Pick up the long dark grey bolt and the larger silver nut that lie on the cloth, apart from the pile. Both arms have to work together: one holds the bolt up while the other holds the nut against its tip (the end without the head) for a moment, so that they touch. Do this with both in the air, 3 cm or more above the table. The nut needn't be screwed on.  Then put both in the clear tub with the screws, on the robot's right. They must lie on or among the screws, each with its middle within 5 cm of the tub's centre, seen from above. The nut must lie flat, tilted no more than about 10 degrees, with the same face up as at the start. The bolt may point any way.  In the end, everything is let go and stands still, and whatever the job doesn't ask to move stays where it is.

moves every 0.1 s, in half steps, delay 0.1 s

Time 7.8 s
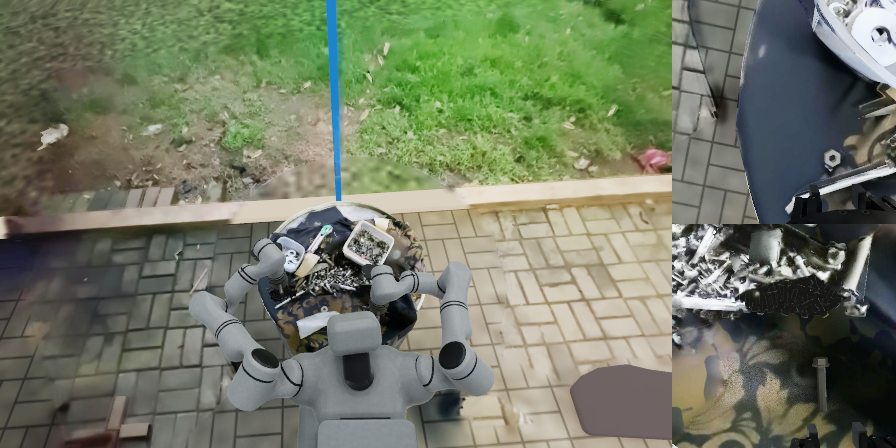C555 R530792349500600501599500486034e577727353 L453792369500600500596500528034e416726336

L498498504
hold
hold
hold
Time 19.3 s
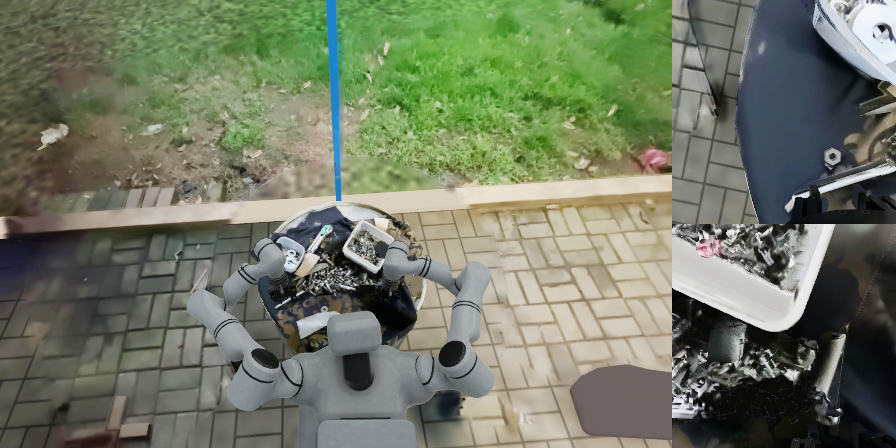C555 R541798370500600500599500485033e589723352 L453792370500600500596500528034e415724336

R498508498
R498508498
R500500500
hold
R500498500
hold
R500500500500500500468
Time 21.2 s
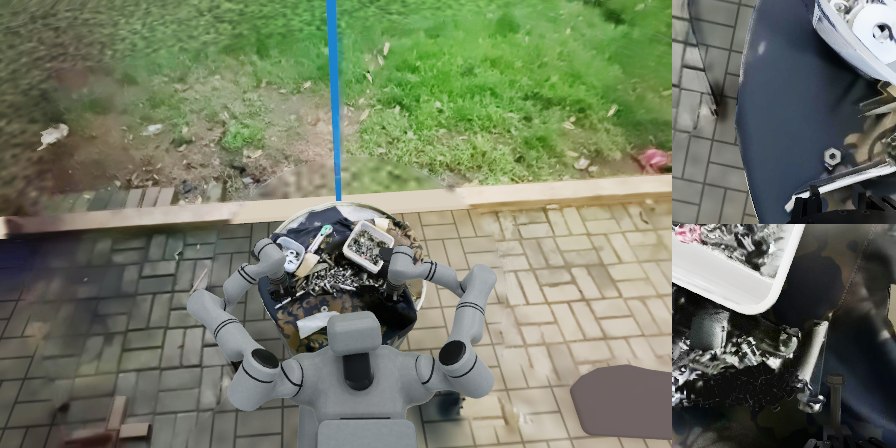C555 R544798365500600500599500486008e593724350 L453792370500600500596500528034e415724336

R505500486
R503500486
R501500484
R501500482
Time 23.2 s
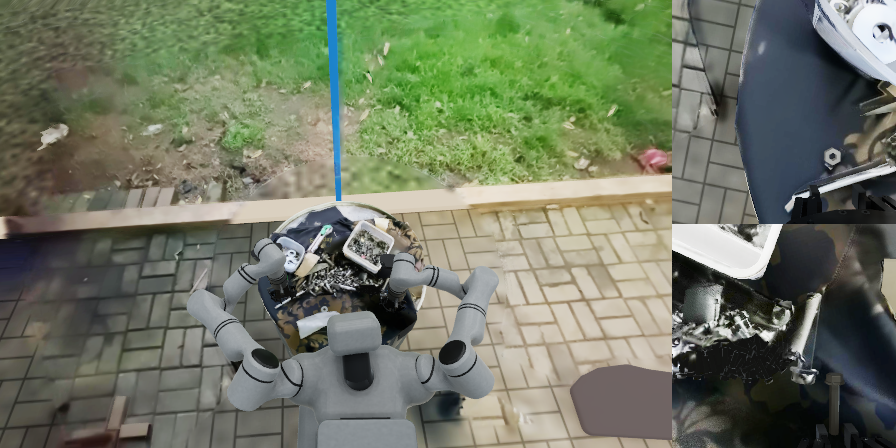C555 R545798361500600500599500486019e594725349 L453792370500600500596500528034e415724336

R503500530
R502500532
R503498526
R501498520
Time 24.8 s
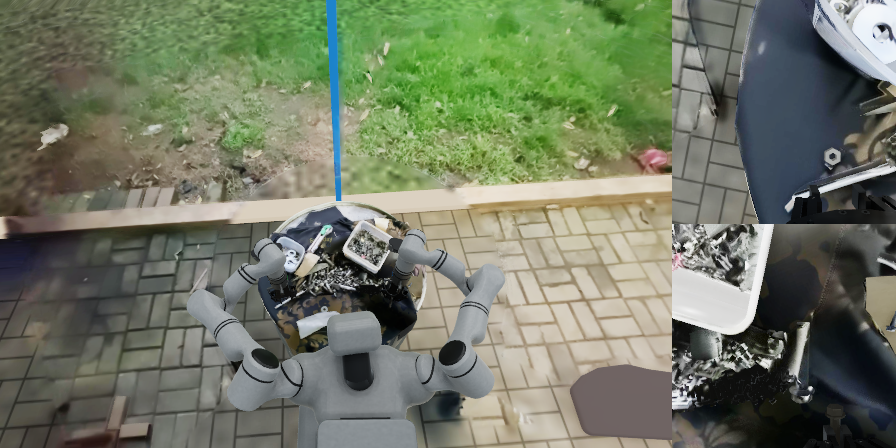C555 R544789366488598486595507468008e595720350 L453792370500600500596500528034e415724336

R454470496477528517494
R448474494477526517494
R440478493475526517494
R436482493477526517494
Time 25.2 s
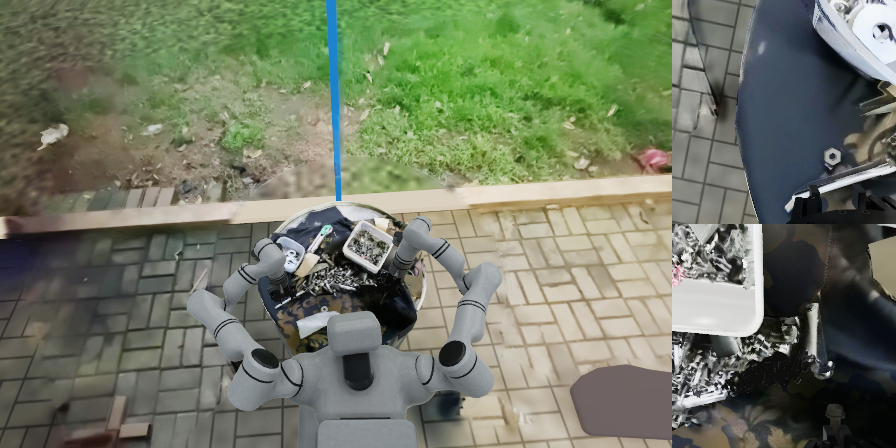C555 R534783365473593474585510449008e592720351 L453792370500600500596500528034e415724336

R432484493477526517494
R430486493477526519494
R428488495477526519494
R428488495477526519494
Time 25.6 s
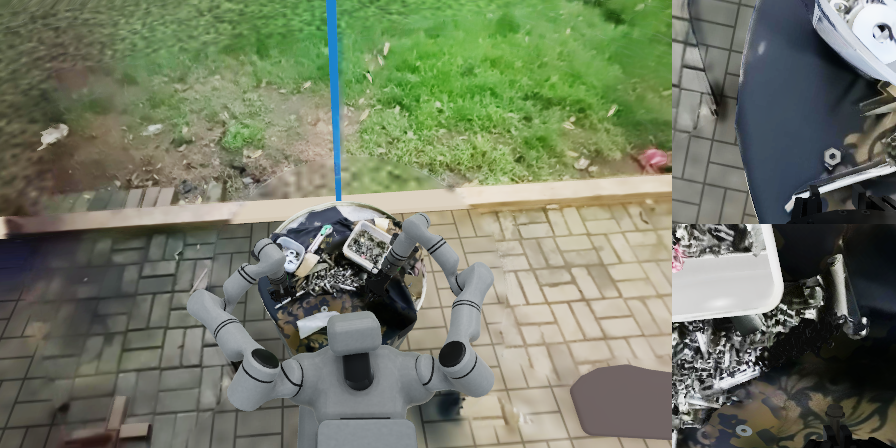C555 R521781364456583466572510432008e587723352 L453792370500600500596500528034e415724336

R426488493477526517494
R432490493477524517494
R456494496485516511494
R464496496488514509494
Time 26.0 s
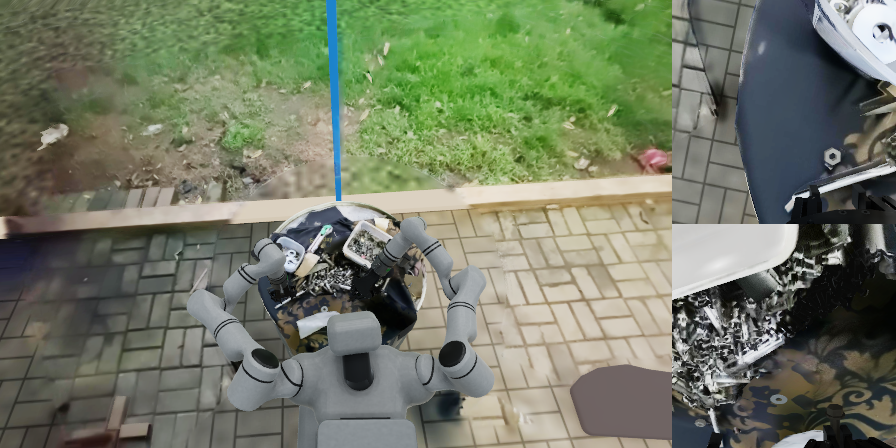C555 R509779363443573463560506420008e584727351 L453792370500600500596500528034e415724336

R462492498490514510494
R462494496490514510494
R470494499490510508494
R480496499494506506494
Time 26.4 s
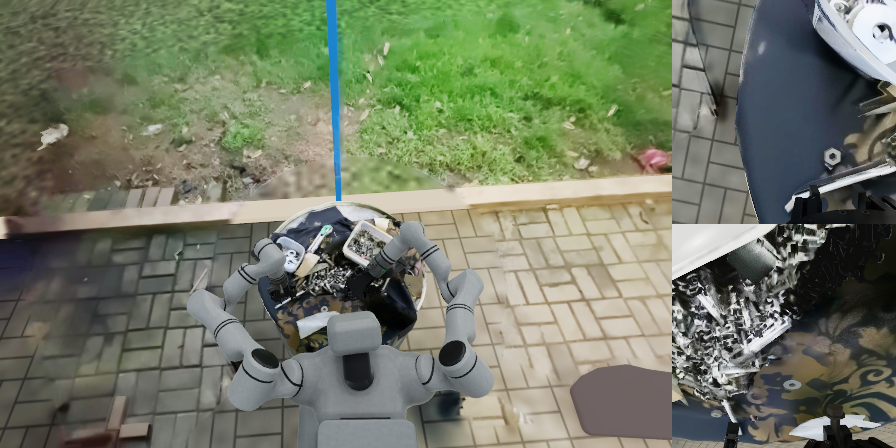C555 R502778362436567463552503415008e583730350 L453792370500600500596500528034e415724336

R484496499496506504494
R482494499496506506494
R482496499494506506494
R482496499494506504494
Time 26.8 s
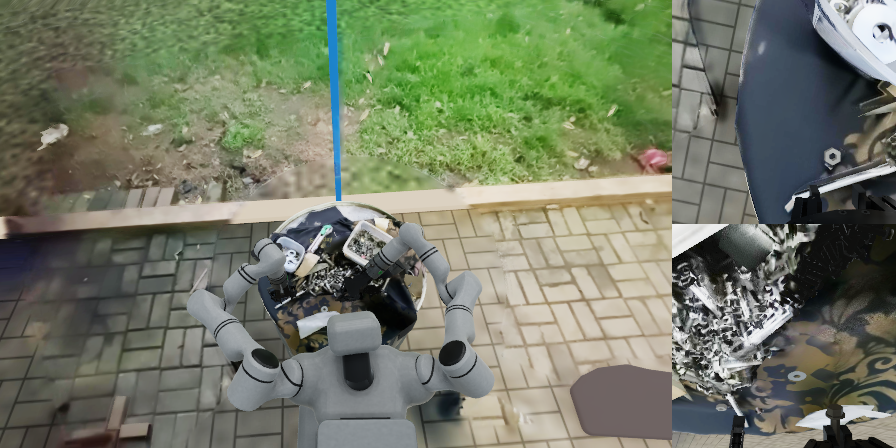C555 R499777362433564463549501413008e583732349 L453792370500600500596500528034e415724336

R484496499496508504494
R486496501496506504494
R494498500
R496498502
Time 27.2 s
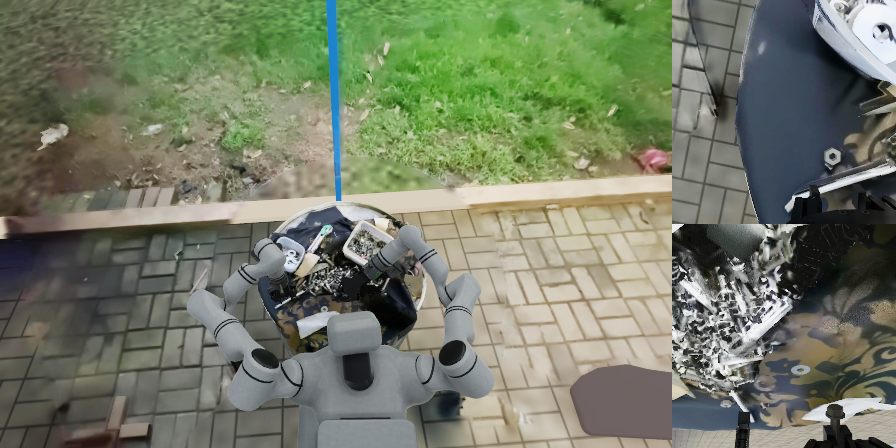C555 R497777362430562464545499411008e582733349 L453792370500600500596500528034e415724336

R496496500
R496496500
R498496502
R498496502
R498496502
R498496500
R498498500
hold
L500500506
L497502512
L497502514
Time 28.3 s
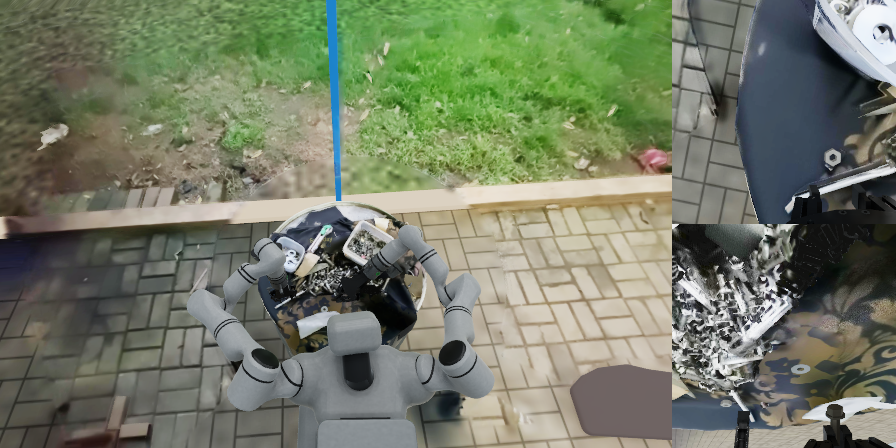C555 R497777362430562464546499411008e582733349 L453792371500600500596500528034e416724336

L497502512
L497502514
L497502514e502486508
L497504516500502500500e502486508
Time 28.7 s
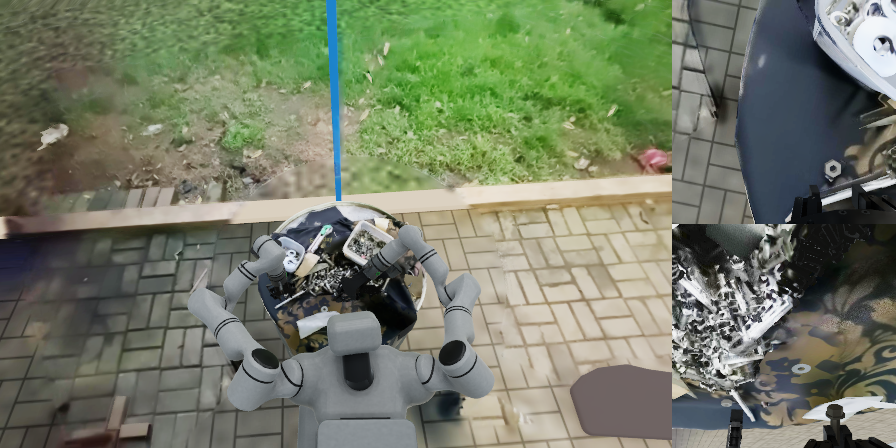C555 R497777362430562464545499411008e582733349 L452793373500600500596500528034e416723337

L497500516
L497502514
L497504514
L497506512
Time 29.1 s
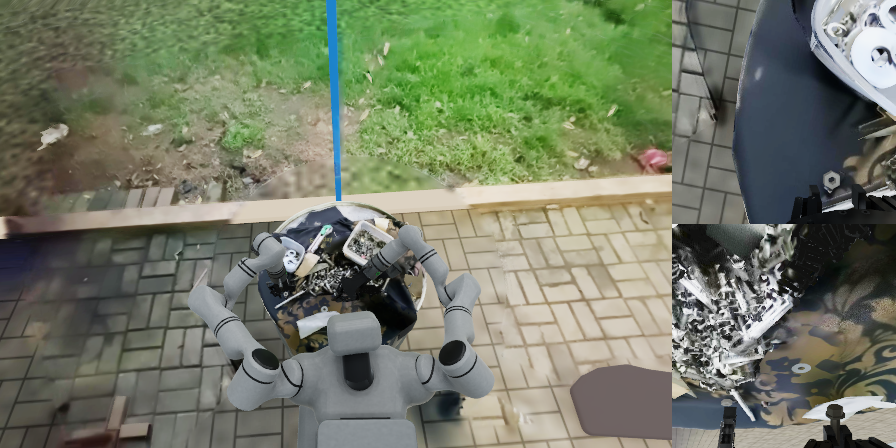C555 R497777362430562464545499411008e582733349 L451793376500600500596500527034e416722338

L500508510
L500510508
L500512506
L500514502
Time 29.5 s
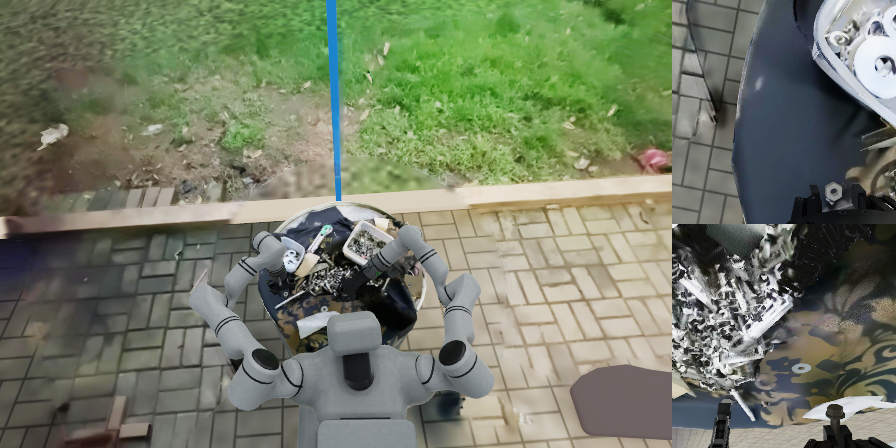C555 R497777362430562464545499411008e582733349 L451795378500600500596500527034e417722338

L502516500
L500514498
L500510498
L500508498
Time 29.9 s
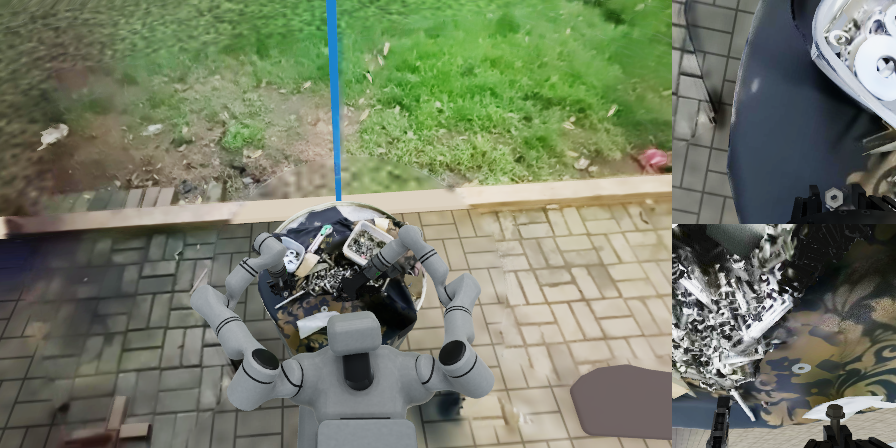C555 R497777362430562464545499411008e582733349 L451797378500600501596500527034e417723338

L500508498
L500510498
L498510498
L500508498
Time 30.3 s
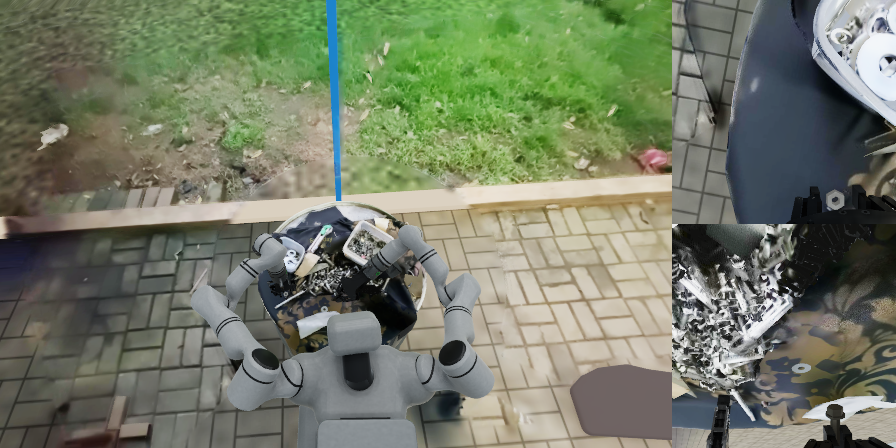C555 R497777362430562464545499411008e582733349 L451798378500600501596500527034e417723338

L500500500
hold
L500500500
hold
L500500498500500500467
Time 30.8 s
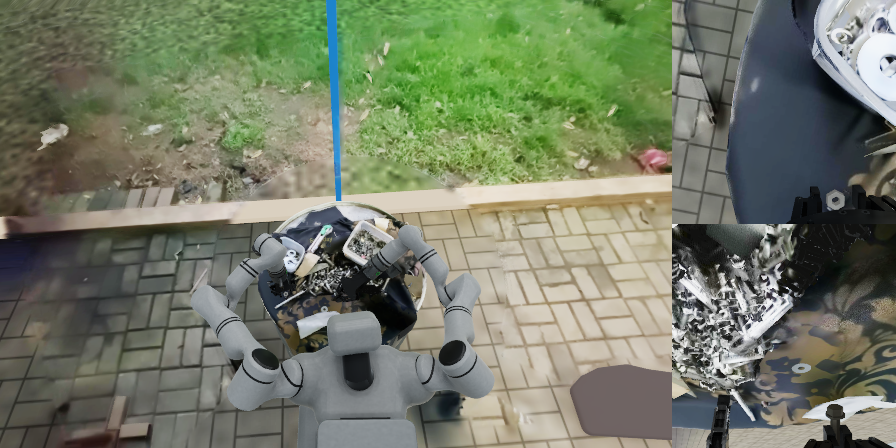C555 R497777362430562464545499411008e582733349 L451798378500600500596500527034e417723338

L500500498500500500467
L500500500500500500479
L500500500500500500487
L500500500500500500487
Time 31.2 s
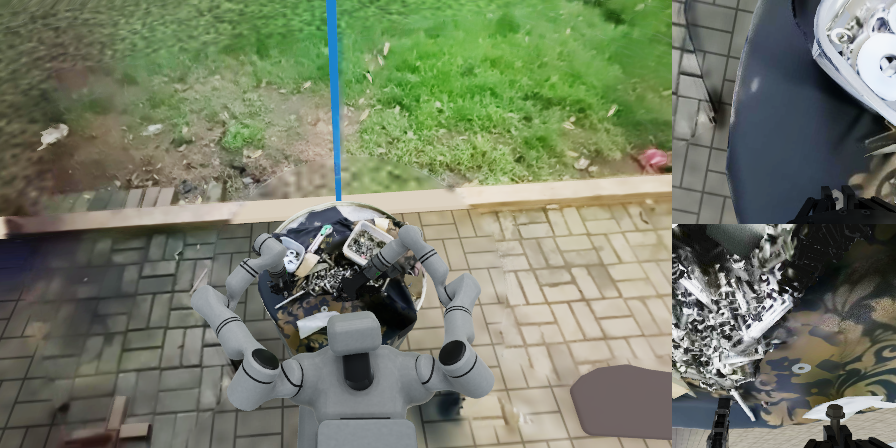C555 R497777362430562464545499411008e582733349 L451798378500600500596500527014e417723338

L500500500500500500487
L500484500500502500490
L500466500500506500490
L510440498502508500490
L520424493502506500490
L545420484502506500490
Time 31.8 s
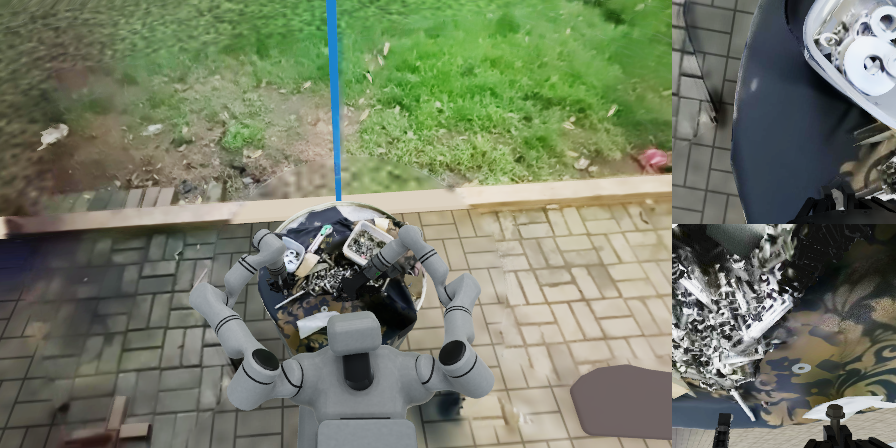C555 R497777362430562464545499411008e582733349 L453788377501600500597499524014e418719340

L563422475502508500490
L569438473502510500490
L565456475500508500490e531456527
L563464475500508500490e529454523
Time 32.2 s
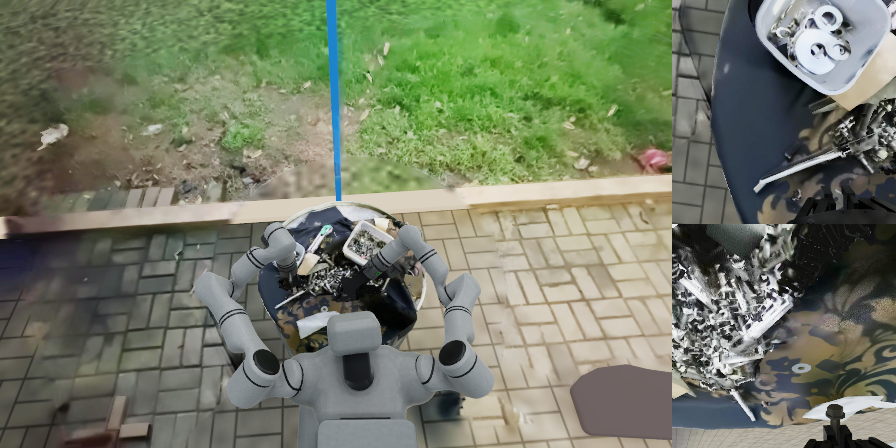C555 R497777362430562464545499411008e582733349 L465776371500600499598500521014e423712345

L543472488
L545478486
L555480477500504500490
L563478473500508500490e537462518
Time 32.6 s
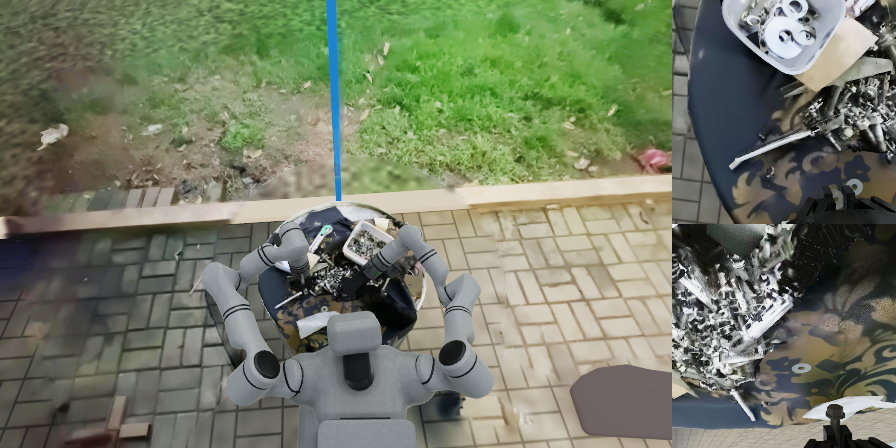C555 R497777362430562464545499411008e582733349 L475771367501600500598499519014e429706349

L541486482e522462511
L533484490502504500490
L531488489
L533490486500506500490
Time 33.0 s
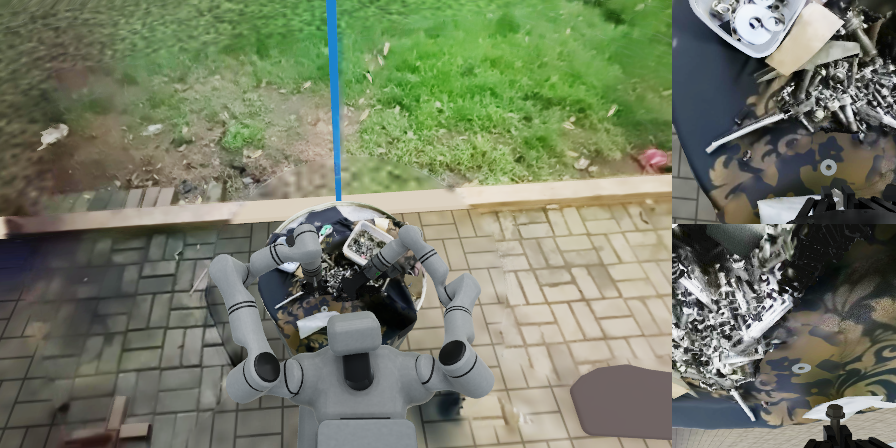C555 R497777362430562464545499411008e582733349 L483768364500600500599500517014e434701351

L525492487e516478505
L521494489e510476502
L514492497
L512494497
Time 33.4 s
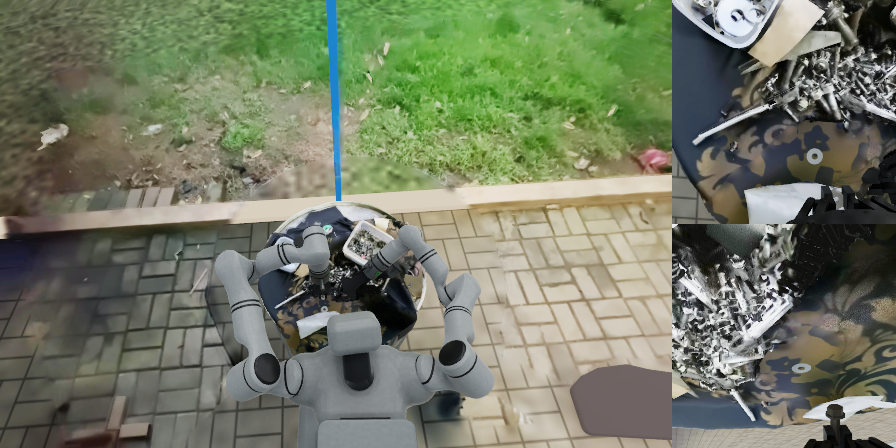C555 R497777362430562464545499411008e582733349 L487767362500600500599500515014e438698352

L510496496502502500490
L512496495
L514496493500504500490
L512496493
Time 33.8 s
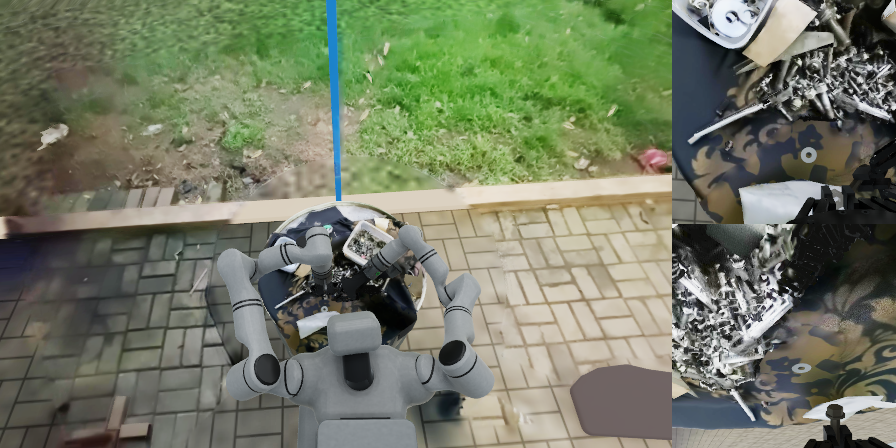C555 R497777362430562464545499411008e582733349 L489766361500600501599500514014e439697353

L506498496e502486498
Le498486498
hold
hold
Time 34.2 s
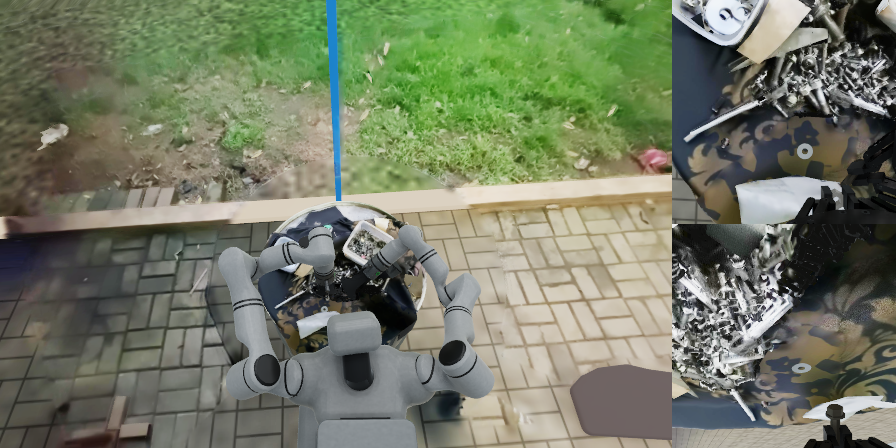C555 R497777362430562464545499411008e582733349 L490766361500600501599500513014e440696353

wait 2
L506502500
L510502500
L514502501
L514504503
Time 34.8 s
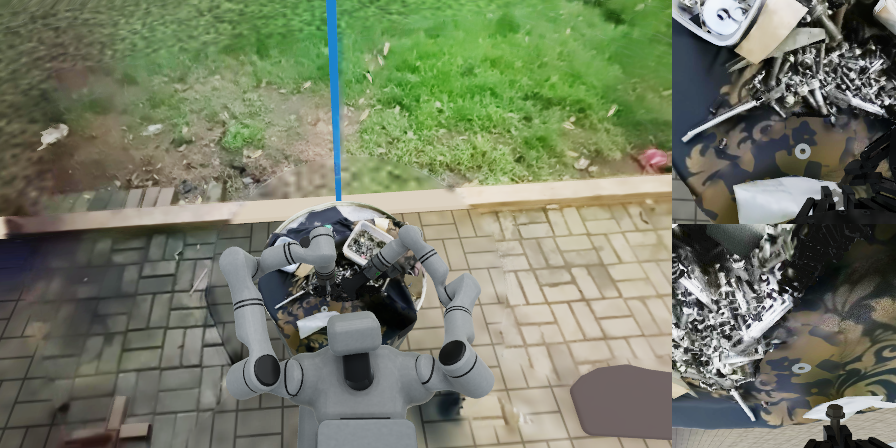C555 R497777362430562464545499411008e582733349 L491766361500600500599500513014e441695353

L514504503
L512504501
L510508500
L510510500
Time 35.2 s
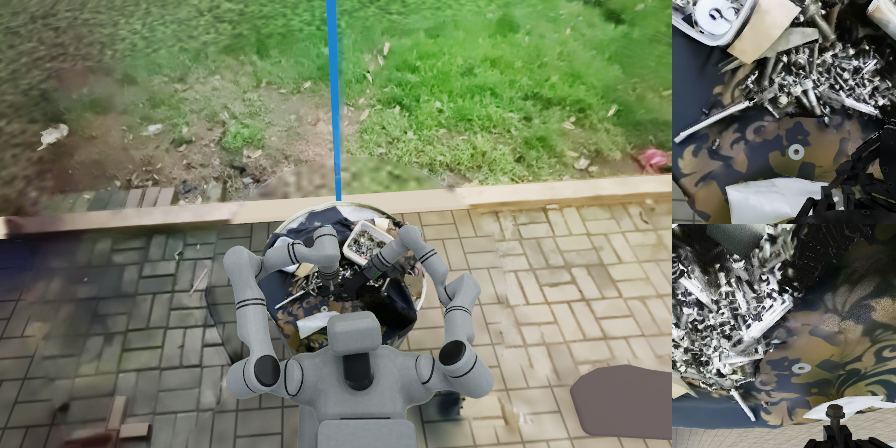C555 R497777362430562464545499411008e582733349 L494767361500600501599500513014e443696353

L506512500
L504512500
L500512500
L500512500
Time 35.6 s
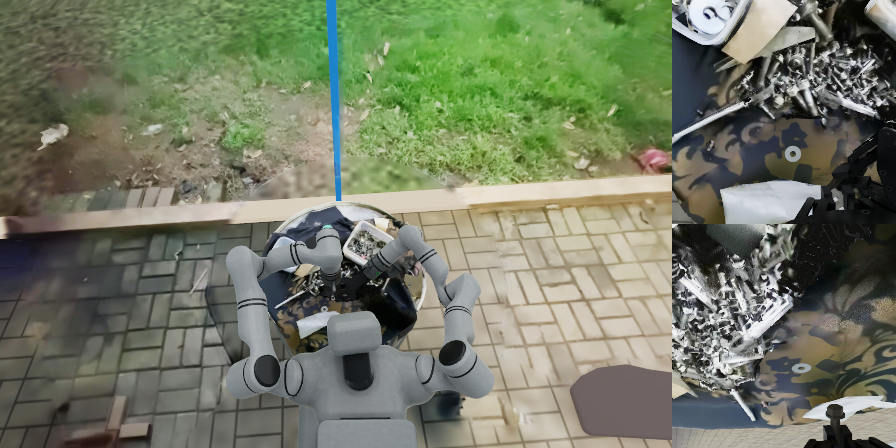C555 R497777362430562464545499411008e582733349 L494769362500600501599500513014e444697353

L500510500
L500508498
L500506498
L500506498
